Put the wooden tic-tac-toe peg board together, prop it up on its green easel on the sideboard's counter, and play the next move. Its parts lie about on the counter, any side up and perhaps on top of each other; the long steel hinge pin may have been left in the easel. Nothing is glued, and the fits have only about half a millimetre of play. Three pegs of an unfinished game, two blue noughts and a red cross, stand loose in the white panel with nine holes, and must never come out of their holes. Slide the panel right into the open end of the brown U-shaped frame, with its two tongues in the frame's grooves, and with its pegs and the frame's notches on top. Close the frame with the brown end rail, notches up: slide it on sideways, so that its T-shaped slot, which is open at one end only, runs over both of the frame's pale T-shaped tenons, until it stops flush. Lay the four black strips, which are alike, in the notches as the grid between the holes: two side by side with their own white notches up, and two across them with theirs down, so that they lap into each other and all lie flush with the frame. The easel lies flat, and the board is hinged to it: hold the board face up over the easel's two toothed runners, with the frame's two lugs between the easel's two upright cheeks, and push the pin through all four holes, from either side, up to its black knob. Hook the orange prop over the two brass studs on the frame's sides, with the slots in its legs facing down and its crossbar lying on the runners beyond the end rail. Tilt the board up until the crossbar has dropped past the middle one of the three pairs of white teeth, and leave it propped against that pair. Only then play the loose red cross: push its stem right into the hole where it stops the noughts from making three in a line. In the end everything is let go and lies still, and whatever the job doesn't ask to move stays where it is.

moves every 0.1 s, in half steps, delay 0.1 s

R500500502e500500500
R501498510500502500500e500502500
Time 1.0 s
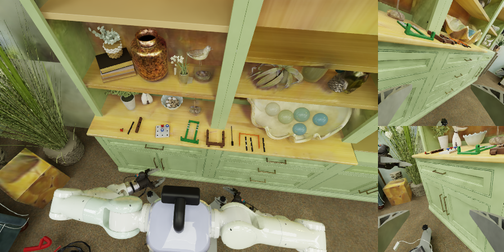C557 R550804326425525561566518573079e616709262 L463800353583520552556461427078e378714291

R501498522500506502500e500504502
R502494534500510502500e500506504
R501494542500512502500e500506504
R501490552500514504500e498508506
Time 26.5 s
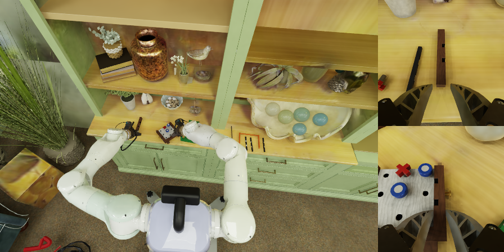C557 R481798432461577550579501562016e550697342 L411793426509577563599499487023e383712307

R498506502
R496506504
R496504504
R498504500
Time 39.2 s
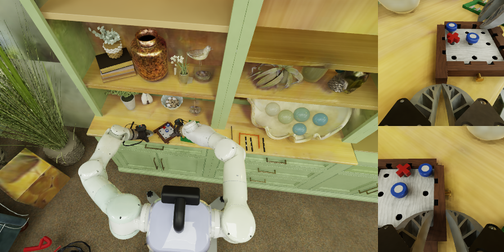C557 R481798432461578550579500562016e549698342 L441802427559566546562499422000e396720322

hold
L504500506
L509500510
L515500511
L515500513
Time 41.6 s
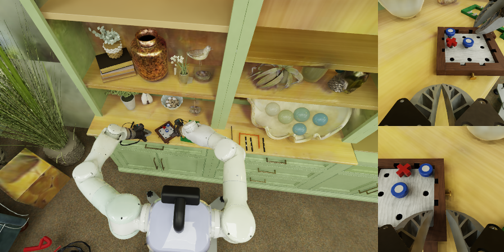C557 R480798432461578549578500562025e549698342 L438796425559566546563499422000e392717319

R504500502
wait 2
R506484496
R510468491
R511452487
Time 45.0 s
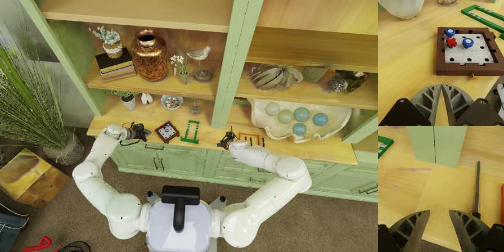C557 R565791407490577563599500516025e604681310 L438796425559566546563499422000e392717319

R569504480500512500500
R567506478500512500500
R557504479500510500500
R555504481500508500500
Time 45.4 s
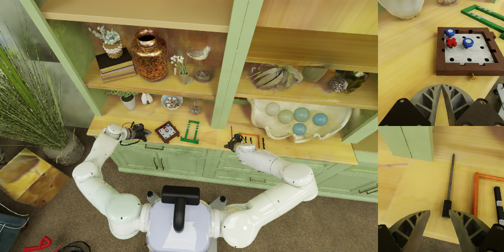C557 R578792403495577564600500508025e608683303 L438796425559566546563499422000e392717319

R557504481500510500500
R577506477500514500500
R593504474500516500500
R585506475500514500500
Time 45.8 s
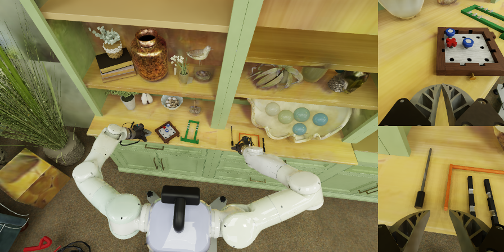C557 R593792399500577564600500499025e612684296 L438796425559566546563499422000e392717319

R567504480500512500500
R535502490500506500500
R512500497
hold
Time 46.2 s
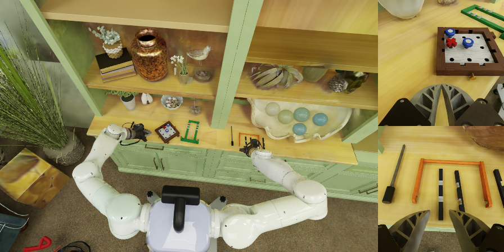C557 R601793397503577564600500494025e614686291 L438796425559566546563499422000e392717319

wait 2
R502512502
R502524506
R502530508
R500528508
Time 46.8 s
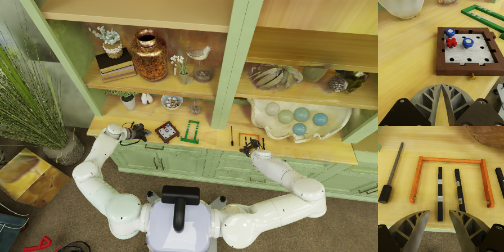C557 R602796398503577564600500494025e614686293 L438796425559566546563499422000e392717319

R500524508
R500520508
R500518508
R500518506
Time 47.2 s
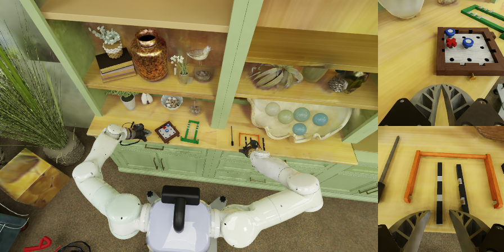C557 R602801399504577564600500494025e612687297 L438796425559566546563499422000e392717319

R498510504
R498504502
hold
R500500502500500500476
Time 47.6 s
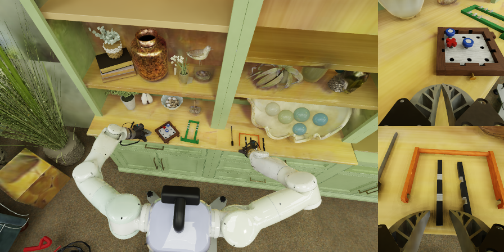C557 R602802399504577564600500494025e611688299 L438796425559566546563499422000e392717319

R498500502500500500476
R498500502500500500488
R500500500500500500494
R500500500500500500494
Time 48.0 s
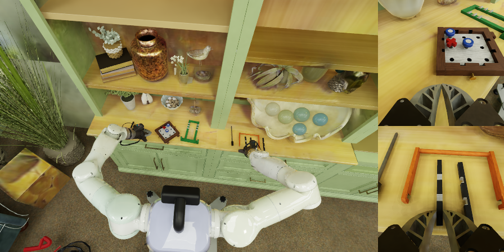C557 R602802399503577564600500494007e612687299 L438796425559566546563499422000e392717319

R500500500500500500494
R500488500
R500476500
R500472500
R500474498
R500472498
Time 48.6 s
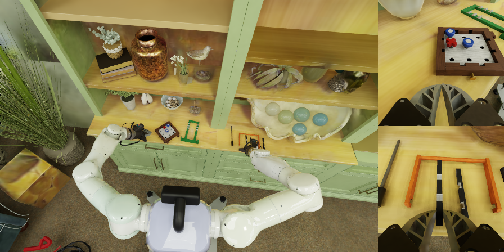C557 R602797400504577564600500494007e612686296 L438796425559566546563499422000e392717319

R498474498
R498486500
hold
hold
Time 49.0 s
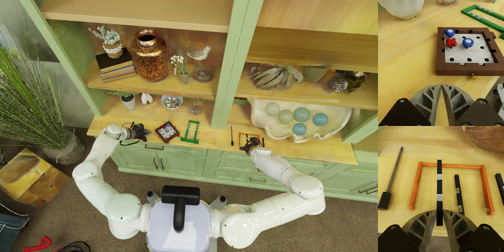C557 R602794400504576564600500494007e613685294 L438796425559566546563499422000e392717319

hold
R476498501500496500494
R454494507500492500494
R419488517500486500494
R399486522500484500494
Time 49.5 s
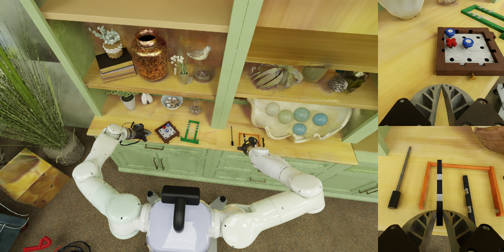C557 R594793401501577564600500499007e611684297 L438796425559566546563499422000e392717319

R379486525502480502494
R373486524502478502494
R373490524500480500494
R375492523502480500494
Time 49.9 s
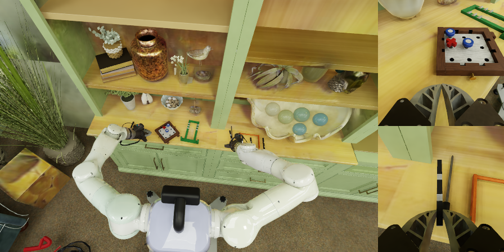C557 R570790406492576564599500512007e606682307 L438796425559566546563499422000e392717319

R395494520502482502494
R417498513500486502494
R437498514500490500494
R449498513500492500494
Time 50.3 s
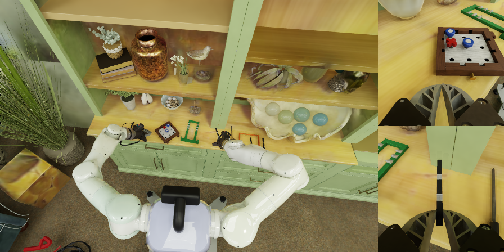C557 R552789409485576563597501523007e599681316 L438796425559566546563499422000e392717319

R441498514502490500494
R427500514502488500494
R433500514500490500494
R449498513500492500494
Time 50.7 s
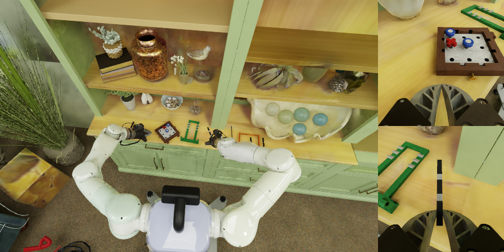C557 R539789412480576562595500530007e594681322 L438796425559566546563499422000e392717319

R445498513502490500494
R431498514502488500494
R431498514500490502494
R441498514500492502494
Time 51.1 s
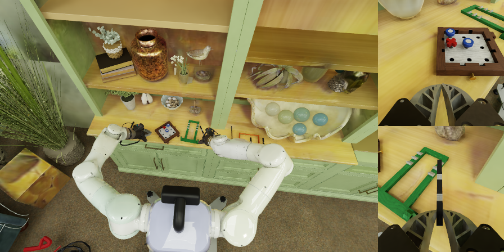C557 R527789414476575561593500536007e588681327 L438796425559566546563499422000e392717319

R443500511500490500494
R439500512500490500494
R417500517502486500494
R397502520502484500494
